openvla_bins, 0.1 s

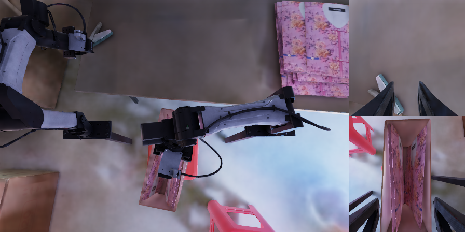R -9 132 645, -13 56 82, -98 -21 -1, 69. L -322 -264 742, 57 -10 82, -6 98 17, 31. Camera 849, -3 -20 -98

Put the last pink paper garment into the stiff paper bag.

128 128 128 128 128 128 183 128 128 128 128 128 128 82
